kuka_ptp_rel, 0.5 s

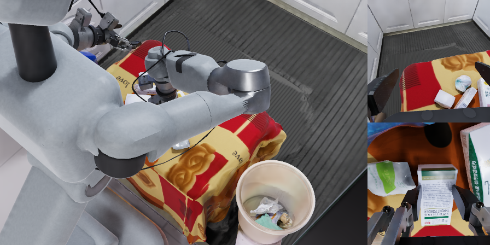R joints 12 74 -86 92 -8 -37 -64, 369 -33 551, 10 -16 -98, 68 73 -5, 45. L joints 87 -45 -22 -137 -53 35 -32, 425 210 769, 81 -13 -57, -15 -99 1, 100. Camera -207 -530 1810, 39 32 -86, 63 -78 0

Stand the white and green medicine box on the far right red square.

R: PTP_REL {A1 2.29, A2 -0.83, A3 0.78, A4 2.79, A5 0.58, A6 -0.87, A7 -1.93}
R: GRIP(42.3)
L: GRIP(100.4)
